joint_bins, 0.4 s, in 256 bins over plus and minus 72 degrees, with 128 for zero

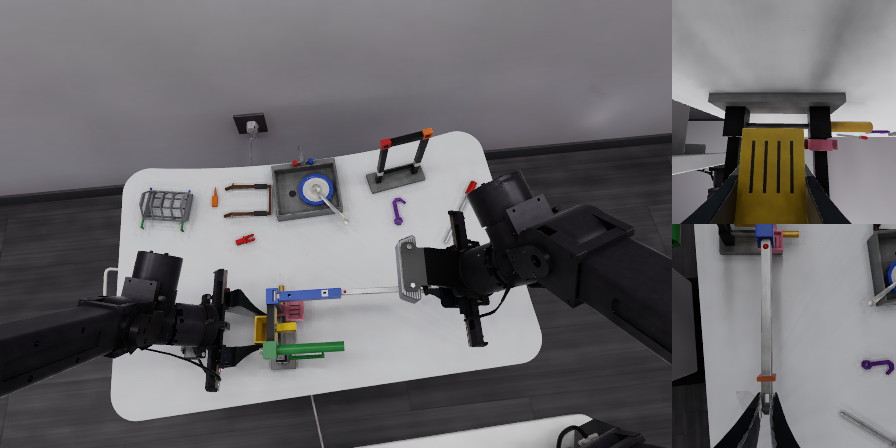R joints 18 84 50 -40 -23 -66, 259 -156 147, 7 44 -89, 100 -8 4, 7. L joints -17 108 40 -7 48 -107, 241 92 65, -9 -76 -64, 99 -11 -1, 40. Camera 135 -7 743, 37 -5 -93, -13 -99 0

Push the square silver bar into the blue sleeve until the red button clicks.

131 129 129 130 129 132 0 128 128 128 128 128 128 0
